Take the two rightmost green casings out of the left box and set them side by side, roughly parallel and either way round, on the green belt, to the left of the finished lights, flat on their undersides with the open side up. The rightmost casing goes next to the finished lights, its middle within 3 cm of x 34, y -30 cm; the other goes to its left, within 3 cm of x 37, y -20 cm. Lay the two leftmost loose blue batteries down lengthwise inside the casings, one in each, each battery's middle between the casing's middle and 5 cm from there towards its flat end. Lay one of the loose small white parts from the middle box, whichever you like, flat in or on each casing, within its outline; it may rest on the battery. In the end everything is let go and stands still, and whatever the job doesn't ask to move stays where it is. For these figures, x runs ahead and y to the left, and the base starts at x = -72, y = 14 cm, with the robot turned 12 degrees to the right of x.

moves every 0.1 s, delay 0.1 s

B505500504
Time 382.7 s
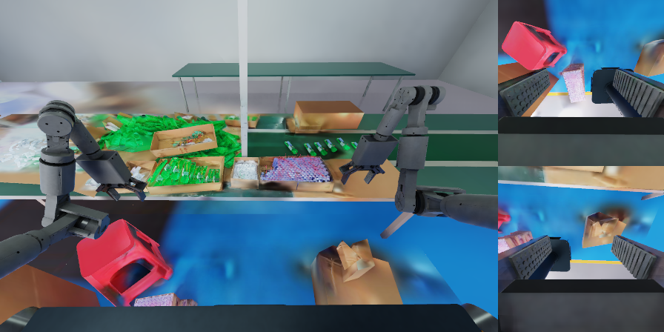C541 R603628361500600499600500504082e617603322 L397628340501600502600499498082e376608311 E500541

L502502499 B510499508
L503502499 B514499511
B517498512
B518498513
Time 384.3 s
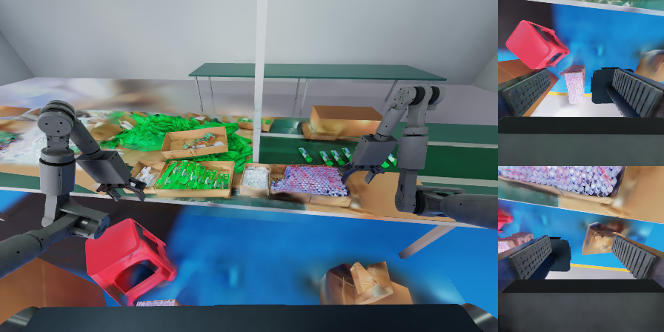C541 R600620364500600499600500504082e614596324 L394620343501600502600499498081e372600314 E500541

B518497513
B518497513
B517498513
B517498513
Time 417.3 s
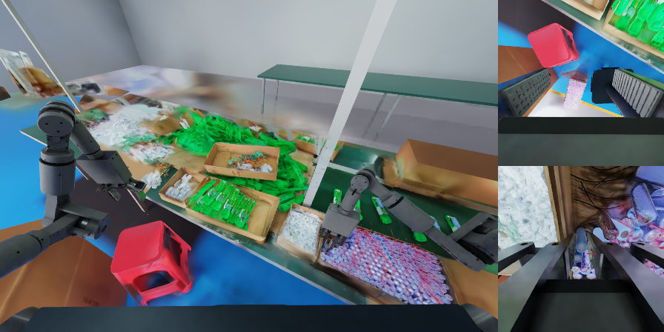C541 R576677327493599485590500455016e636611295 L392623342501600502600499499081e371603312 E500541

R504456510
R507453517
R519463531503500499490
R530475543506500498490
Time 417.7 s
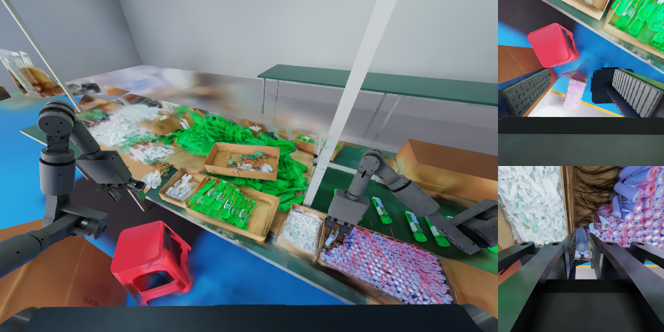C541 R578660331493599485590500456016e638605303 L392623342501600502600499499081e371603312 E500541

R538488547508500496490
R541498547509500495490
R545502545512501493490
R546503543514500492490
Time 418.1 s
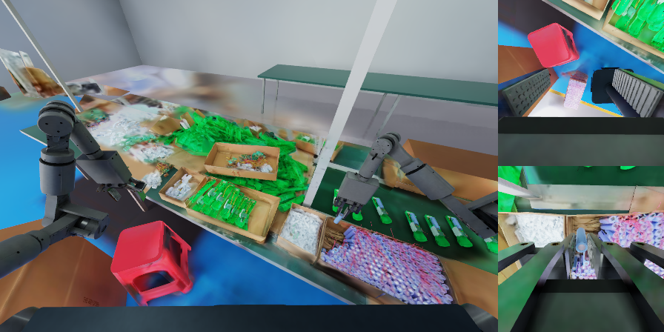C541 R594655351498600498590501456016e645597306 L392623342501600502600499499081e371603312 E500541

R549506538518500490490
R552509533523500488490e525504467
R550511524525499487490e524510457
R548513518525500487490
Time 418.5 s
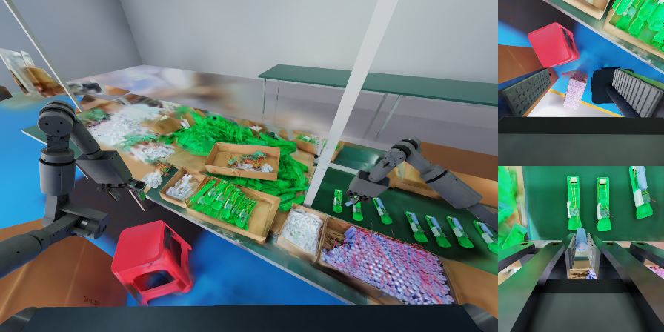C541 R615657370514594530590501456016e655595296 L392623342501600502600499499081e371603312 E500541

R546515515525500486490
R544515515524500486490
R538519522523500487490
R535523529523500488490
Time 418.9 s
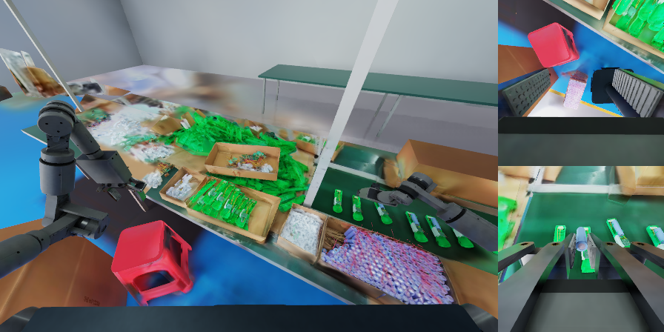C541 R634662381531569565590500457016e660602276 L392623342501600502600499499081e371603312 E500541

R521542519514500493490
R510558509505500496490
R503536503
R499509499
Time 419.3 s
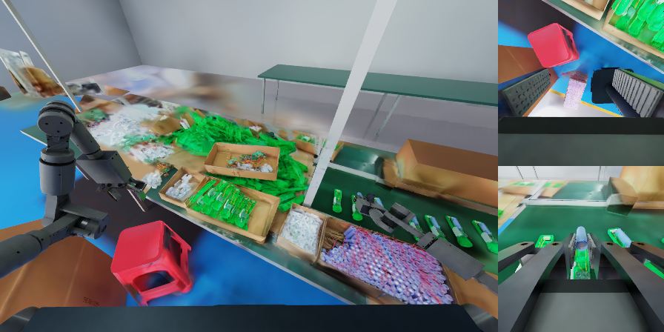C541 R642679388536553576591499458016e650614265 L392623342501600502600499499081e371603312 E500541

R500498501
hold
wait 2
R499506502
R499511504500501500490
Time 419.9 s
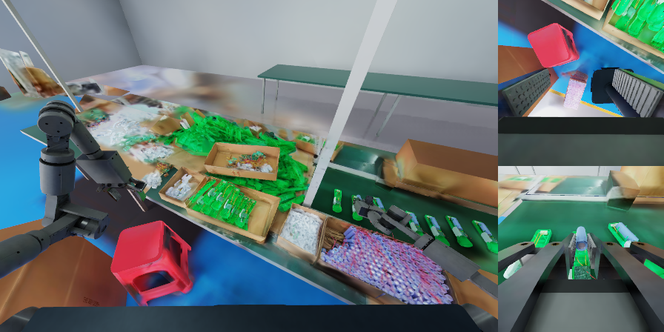C541 R642681388536553576591499458016e648615265 L392623342501600502600499499081e371603312 E500541

R499510503
R499509501
R499507500
R500505499
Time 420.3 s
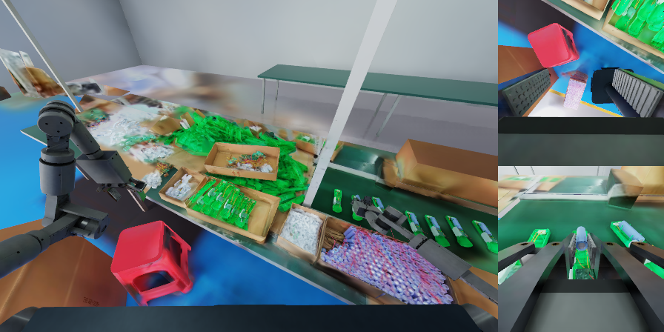C541 R642684390537553576590499457016e646617266 L392623342501600502600499499081e371603312 E500541

R500502500500500500514
R500501500500500500512
R500501500500500500510
hold
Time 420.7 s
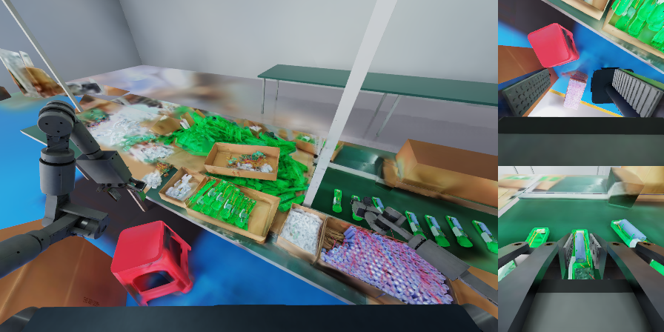C541 R642685390537553576590499457025e646617266 L392623342501600502600499499081e371603312 E500541

hold
hold
R497481498499500501500
R495463497
R478464489490499506507
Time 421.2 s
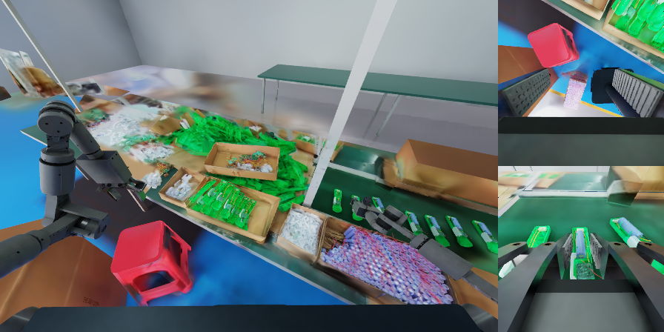C541 R640681388537555575590500456026e648615268 L392623342501600502600499499081e371603312 E500541

R462472479480500510507
R453476477477499511512
R447482475475499513509
R448483475475500513512
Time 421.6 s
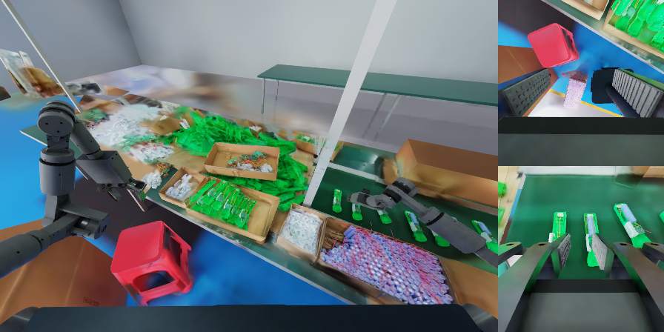C541 R624671377527580553590499456035e653607281 L392623342501600502600499499081e371603312 E500541

R447484475476500514509
R447486472479500512510
R449488467481500511507
R451492462484500509506
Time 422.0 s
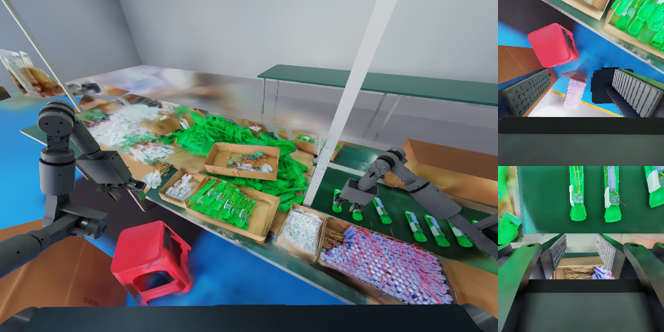C541 R603665363511597520590499456046e645604298 L392623342501600502600499499081e371603312 E500541

R455494460487500507500
R458496456490499506500
R460499454492499505500e475520494
R460499452493500504500e473521491
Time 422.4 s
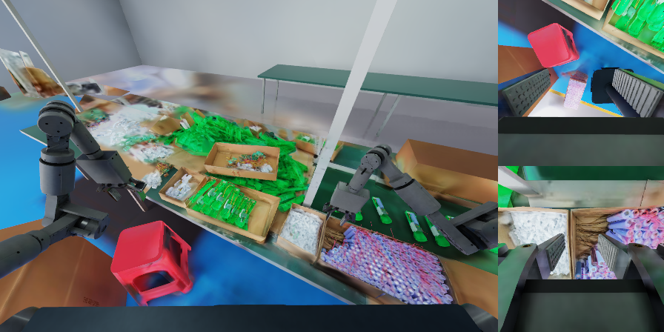C541 R584663344501600501589500455049e635608301 L392623342501600502600499499081e371603312 E500541

R458499451493500504500
R471513466495499503500
R482527480497500502500
R492526489
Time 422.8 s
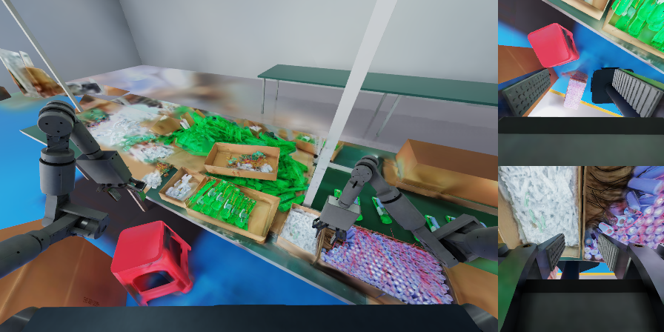C541 R570666327496600493589501455049e626616297 L392623342501600502600499499081e371603312 E500541

R498521495
R500511498
R501503499
hold
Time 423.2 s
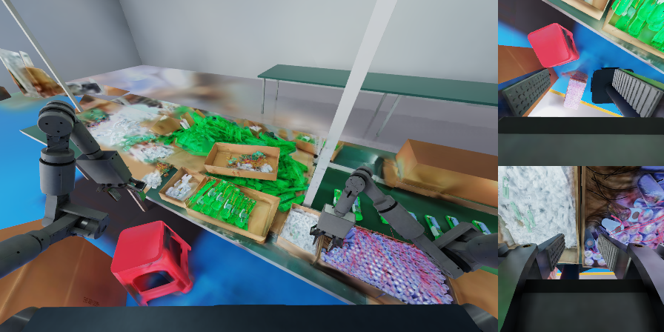C541 R569674325496600492589500455049e626618292 L392623342501600502600499499081e371603312 E500541

hold
R499501499499499500500
R499503497
R499505498
R500506499
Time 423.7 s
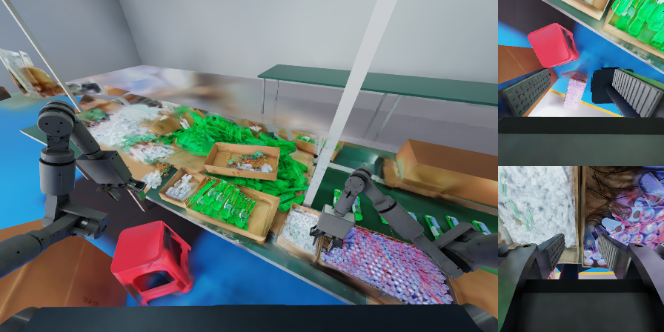C541 R569674325496600491590500456049e626618292 L392623342501600502600499499081e371603312 E500541

R500507499e506498499
R500508499e507498499
R501508499
R500508499
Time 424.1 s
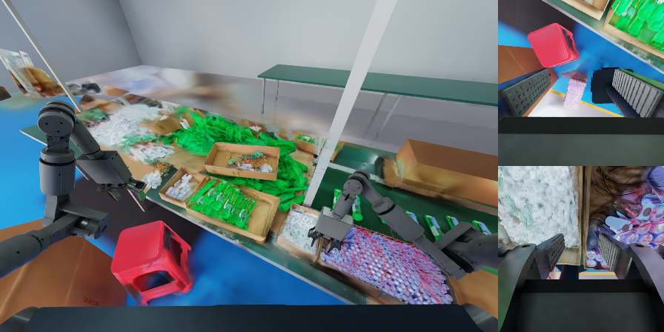C541 R568676324495599491590501456051e627618292 L392623342501600502600499499081e371603312 E500541

R500500500500500500500
R500500500
R499499500
R500496501
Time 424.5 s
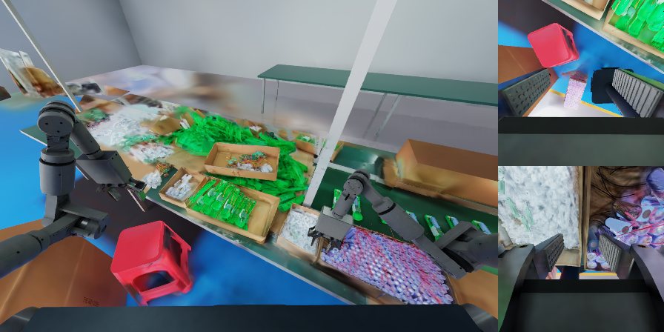C541 R568676325495600492590501456052e627618292 L392623342501600502600499499081e371603312 E500541

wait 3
R501499501
R502499502
R501500502
R501501501
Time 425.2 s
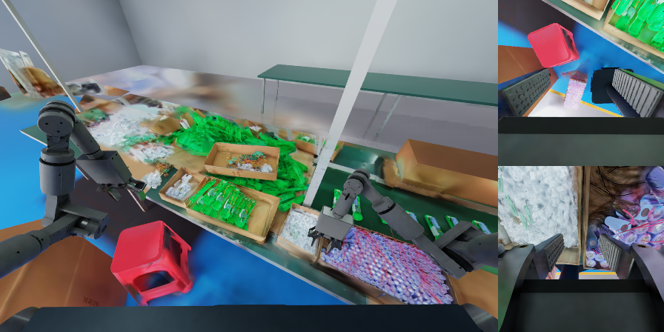C541 R568676324495599491590500456052e627618292 L392623342501600502600499499081e371603312 E500541

R501502500
Re506496503
R500501500e507495504
R501502501
R500502501
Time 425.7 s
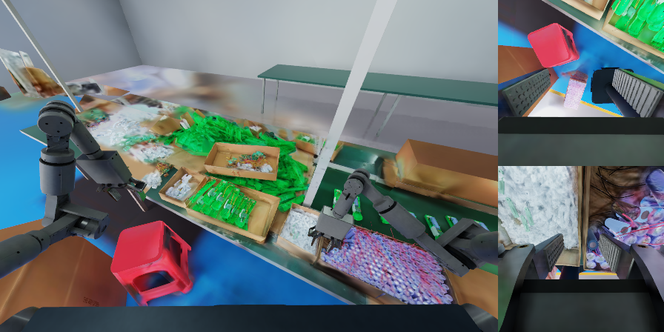C541 R568676325495599491590501456052e629617293 L392623342501600502600499499081e371603312 E500541

R500502500
R500502500
R500500500
R500500500
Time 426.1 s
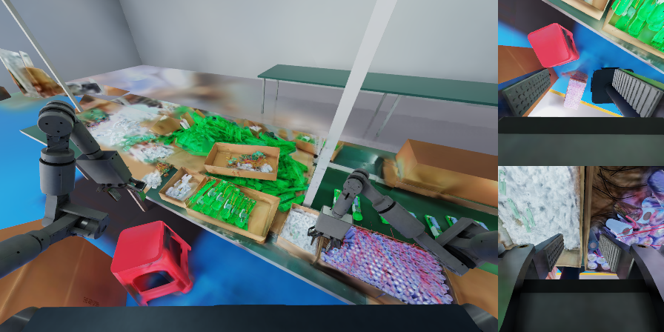C541 R568676325495599492590501456052e629616293 L392623342501600502600499499081e371603312 E500541

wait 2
R501499500
R502499499
R502499498
R503499499
hold
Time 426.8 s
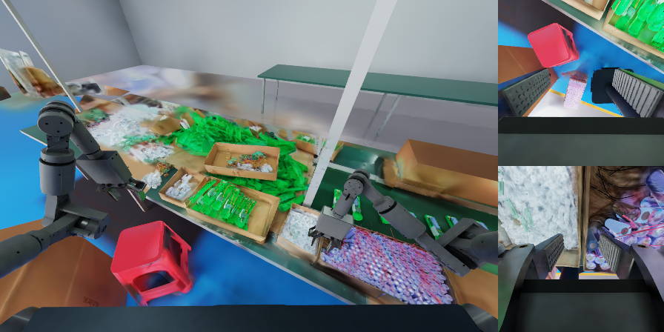C541 R568676325495600492590501456052e629616293 L392623342501600502600499499081e371603312 E500541

Re504497503
Re503497503
hold
hold
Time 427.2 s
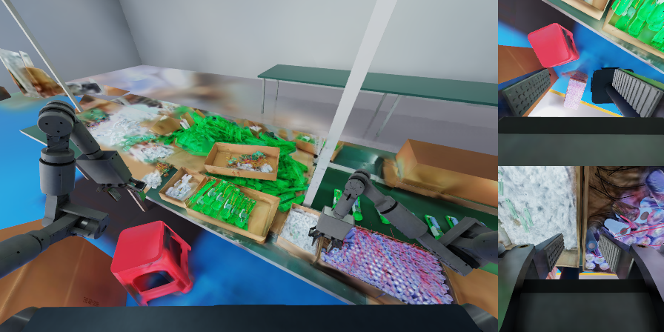C541 R568676325494599492590501456052e630616293 L392623342501600502600499499081e371603312 E500541

hold
R500501500
R500502500
R499503500
R499502500
R500501500
R500502500e505496504
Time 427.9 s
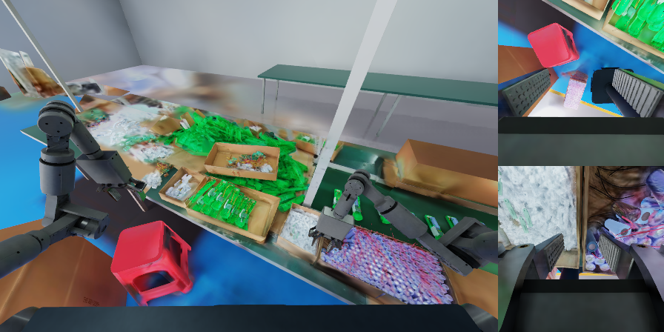C541 R568677325495600492590501456052e630616293 L392623342501600502600499499081e371603312 E500541

R499503500e505495504
R500503499
hold
R499501500
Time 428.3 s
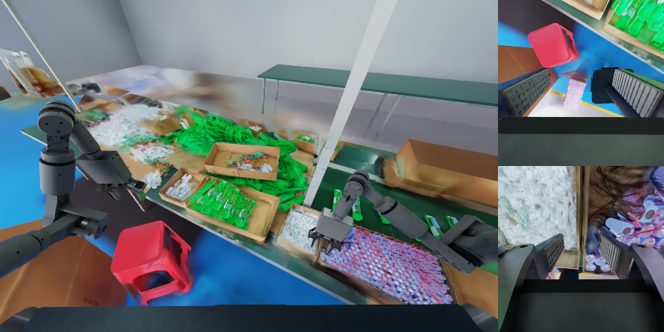C541 R568678324494599491590501456052e631615294 L392623342501600502600499499081e371603312 E500541

R499502500
R499502500
R500502499e504496503
R499502499e505495504
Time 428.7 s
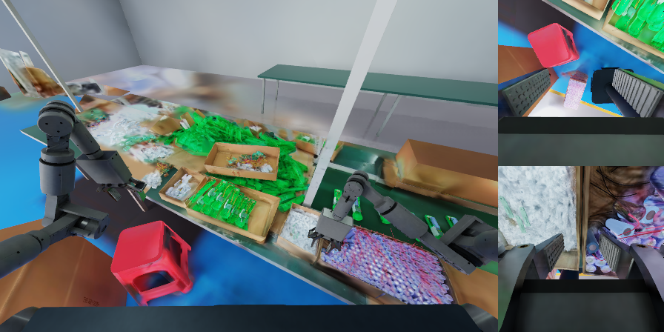C541 R568679324495599492590501456052e632615294 L392623342501600502600499499081e371603312 E500541

R500502499
R500502500
R500502500
R499502499
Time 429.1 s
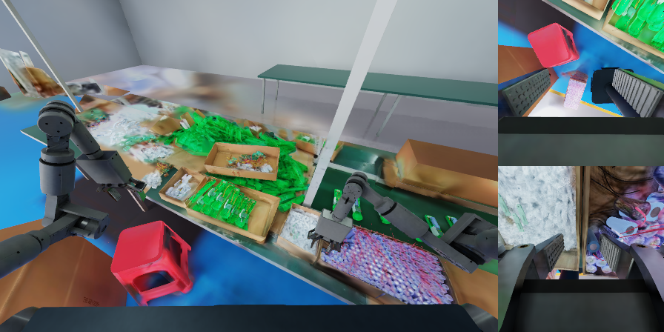C541 R568679324495599491590501456052e632614294 L392623342501600502600499499081e371603312 E500541

R499502499
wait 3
R498500501
R497500502
R497500502
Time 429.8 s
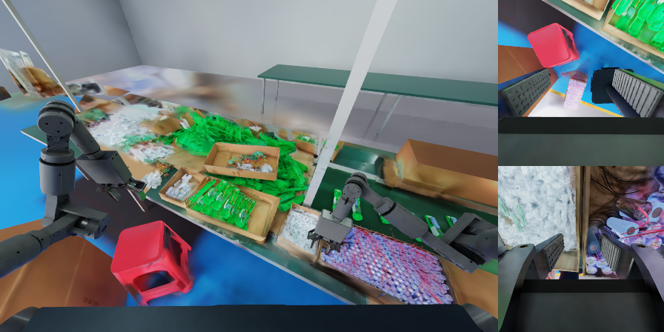C541 R568680324495600492590501456052e632614294 L392623342501600502600499499081e371603312 E500541

R497500502
R498500503
R499500504
R499500503e503494507
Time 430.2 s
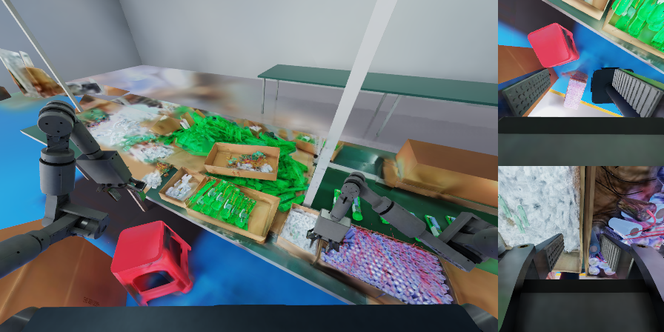C541 R567680325495600491590501456052e632614295 L392623342501600502600499499081e371603312 E500541

R499500503e504494507
R501500504
R501500503
R501500503
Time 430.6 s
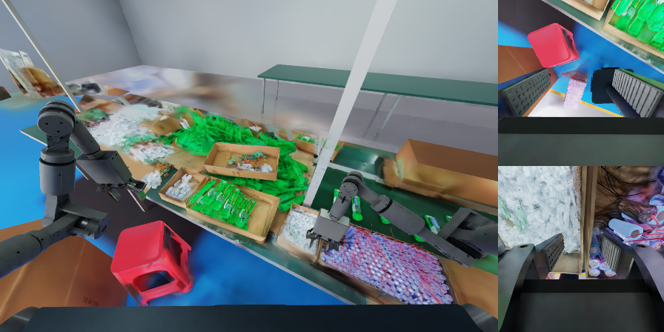C541 R567681325496599491590500456052e632612297 L392623342501600502600499499081e371603312 E500541

R501500502
R501500502
R500500503
R500500503
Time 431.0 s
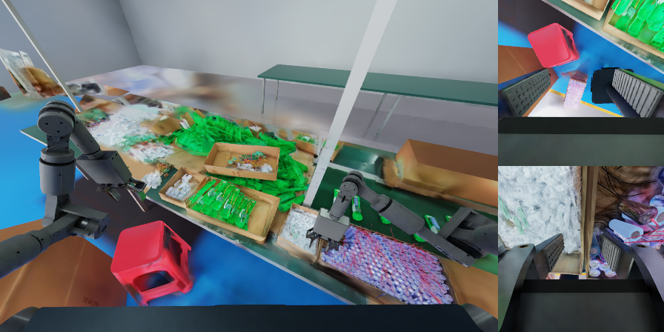C541 R567681325495599490590500456052e632612297 L392623342501600502600499499081e371603312 E500541

R501499502e504494505
R501499502e505494505
R502500503
R500500503
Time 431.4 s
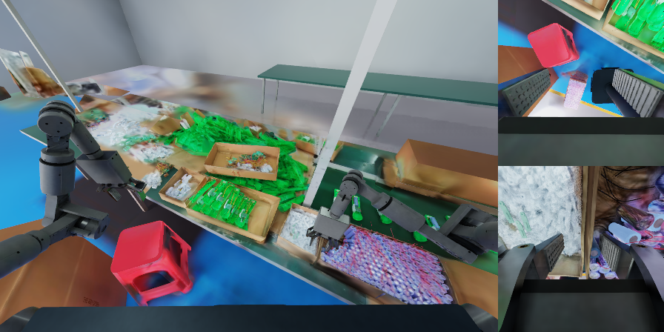C541 R568680327495599491590500456052e633611299 L392623342501600502600499499081e371603312 E500541

R500500503
hold
hold
hold
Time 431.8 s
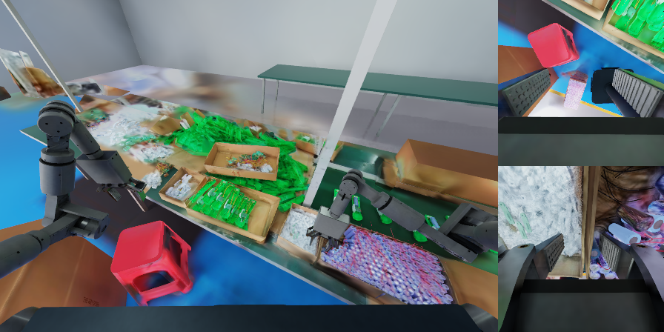C541 R568681327495599490590500456052e633610299 L392623342501600502600499499081e371603312 E500541

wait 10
R502500499
R505500497
R504500496
R503500496
R500500494
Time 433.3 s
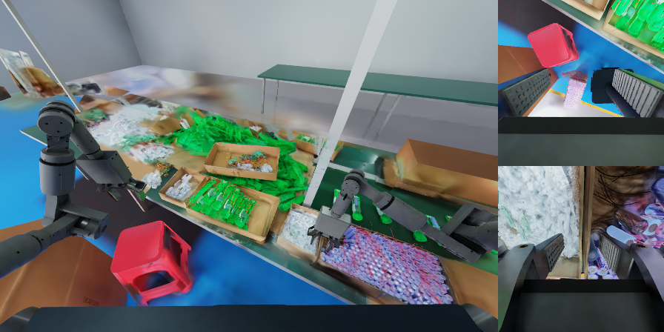C541 R569680328495600491590500456052e634610298 L392623342501600502600499499081e371603312 E500541

R498501492
R496501492
R496500493e501498502
R496500496e501496504
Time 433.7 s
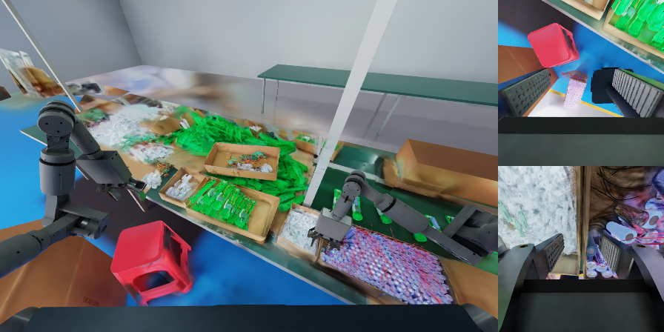C541 R568680325495599491590501456052e635611298 L392623342501600502600499499081e371603312 E500541

R497500499
R497500500
R496500501
hold
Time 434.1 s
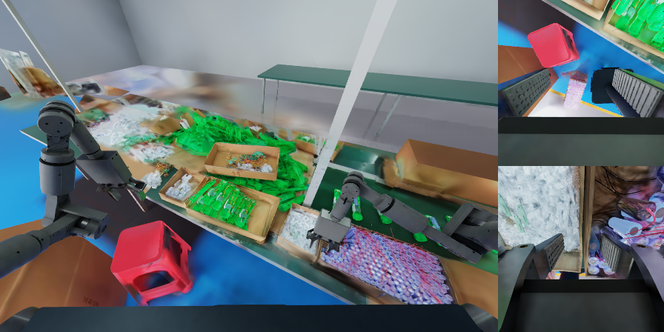C541 R567680324495600491590501456052e634610299 L392623342501600502600499499081e371603312 E500541

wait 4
R499500501
R499500502
R500500503
R502500504
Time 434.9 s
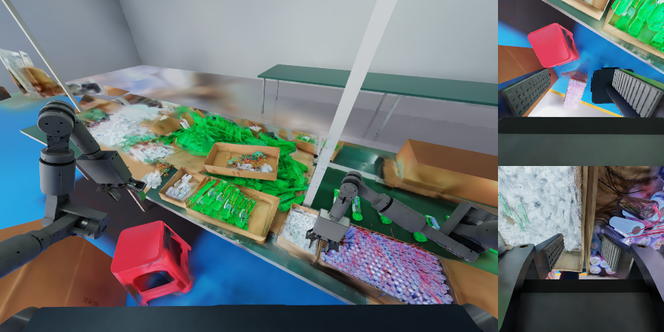C541 R567680324495599491590500456052e634610299 L392623342501600502600499499081e371603312 E500541

R502500505
R503500506e504493506
R503500507e505493507
R503500507
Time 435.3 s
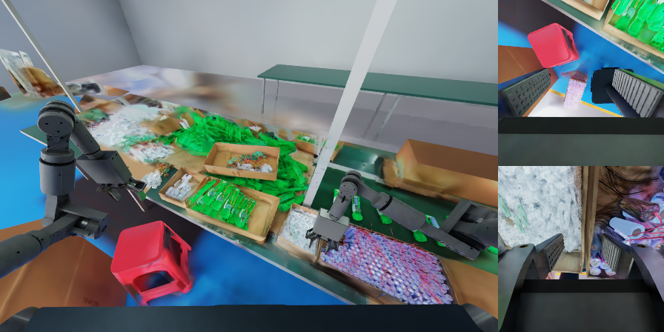C541 R567681326495599490590500456052e634609300 L392623342501600502600499499081e371603312 E500541

R502500505
R504500501
R505500498
R504500497
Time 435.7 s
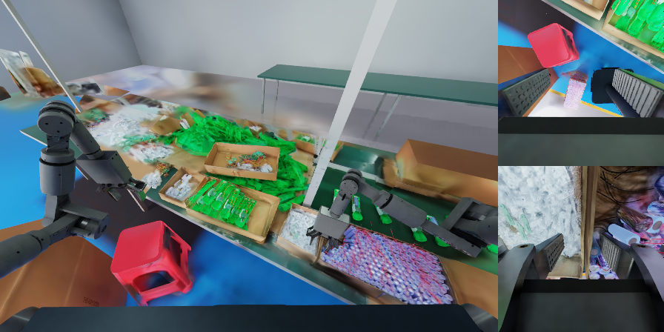C541 R568680328495599491590500456052e635608301 L392623342501600502600499499081e371603312 E500541

R503500496
R500500494
R498500493
R496500494e501497503
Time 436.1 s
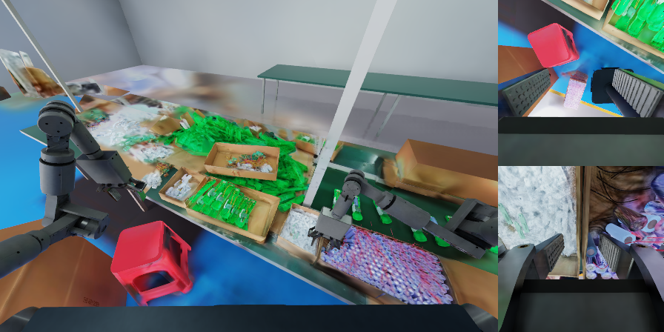C541 R569680326495599491590501456052e637607300 L392623342501600502600499499081e371603312 E500541

R496500494e501496503
R498500497
R497500500
R496500501
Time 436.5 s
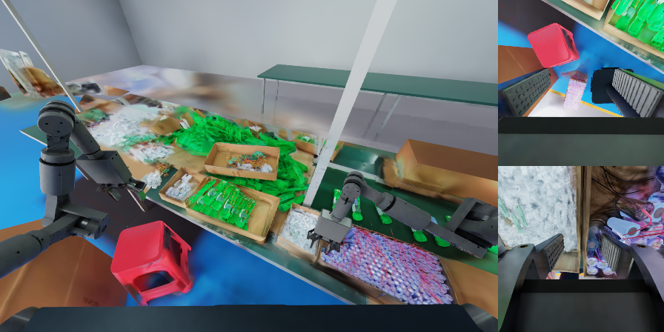C541 R568680324495599491590501456052e637607301 L392623342501600502600499499081e371603312 E500541

R496500502
R497500502
hold
hold
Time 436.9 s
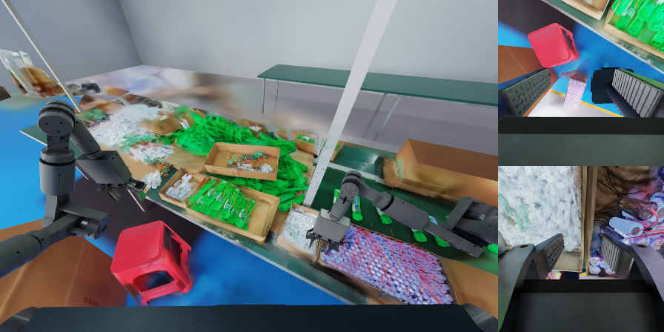C541 R567680325495599491590501456052e636607301 L392623342501600502600499499081e371603312 E500541

hold
R500503499500500501500
R500505499501500502500
R500506499502500502500
R500507499501500503500
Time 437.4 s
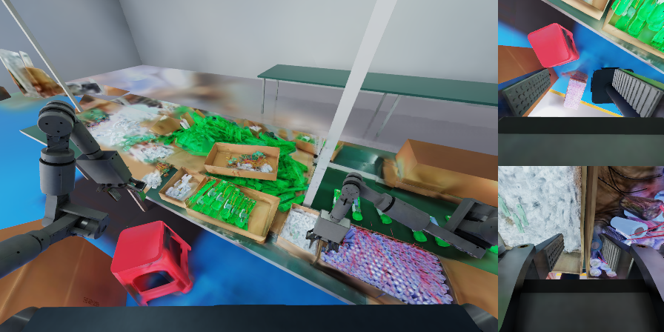C541 R567682324494599492590502456052e637607300 L392623342501600502600499499081e371603312 E500541

R499504500
R498501501
R498500502
R500500503e502494506
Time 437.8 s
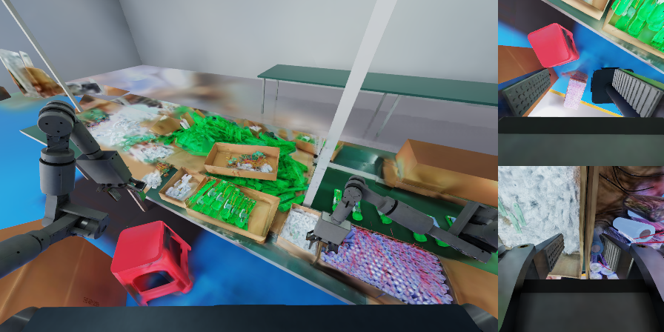C541 R567683324492599493590504456052e638608298 L392623342501600502600499499081e371603312 E500541

R501500505e503493507
R503500506
R504500507
R504500508
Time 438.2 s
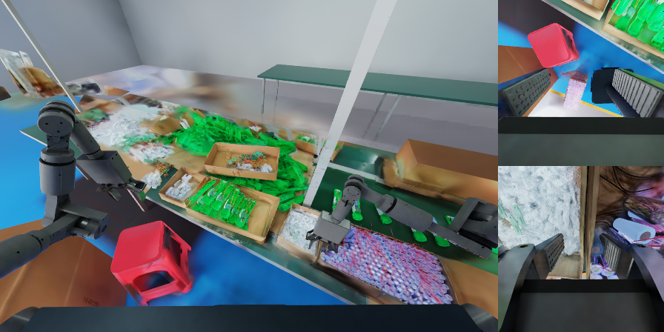C541 R567683325491599491590504456052e639606300 L392623342501600502600499499081e371603312 E500541

R503500508
R503500508
R502500506
R501499504
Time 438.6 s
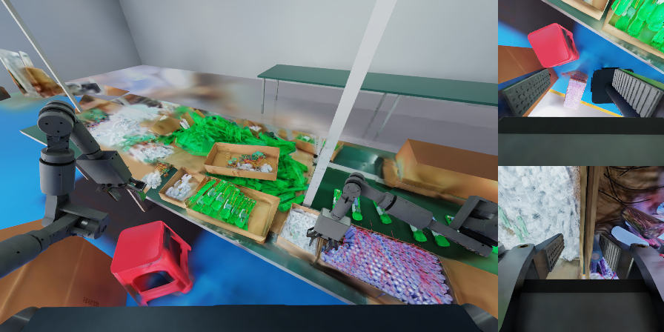C541 R568684328491599491590504456052e639605301 L392623342501600502600499499081e371603312 E500541

R500499502
Re502496504
Re501496503
hold
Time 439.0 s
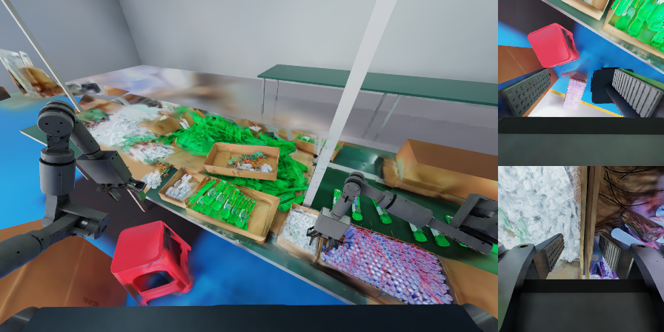C541 R569684329491599491590504456052e639605301 L392623342501600502600499499081e371603312 E500541

hold
hold
hold
R503500499
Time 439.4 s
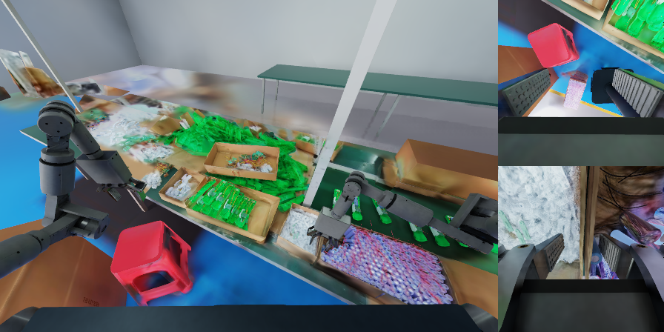C541 R569683329492599492590504456052e640604302 L392623342501600502600499499081e371603312 E500541

R506500497
R505501496
R503501495
R499500493
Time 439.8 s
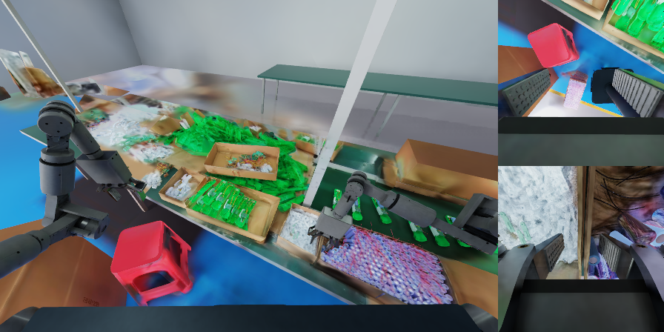C541 R570683329491599493590505456052e641604301 L392623342501600502600499499081e371603312 E500541

R497500491
R495500490
R495500491
R495501496
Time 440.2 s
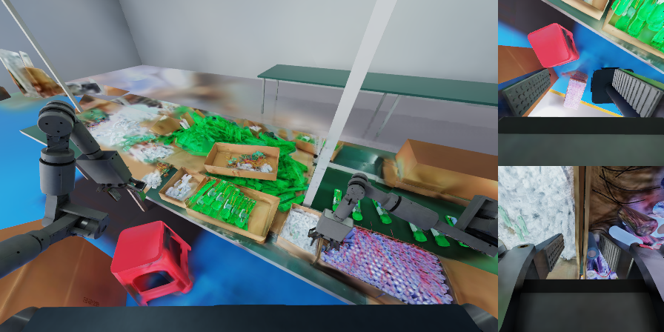C541 R569683327491599494590505456052e641604300 L392623342501600502600499499081e371603312 E500541

R494501500e496497507
R494500502e496496509
R495500503
R497500503
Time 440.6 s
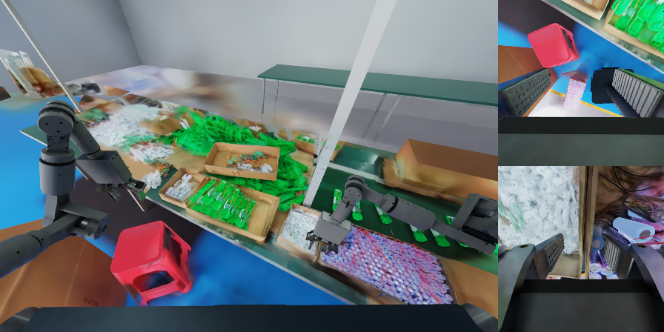C541 R567683324491599492590504456052e640604301 L392623342501600502600499499081e371603312 E500541

R499500504
R502500506
R503500508
R503499510
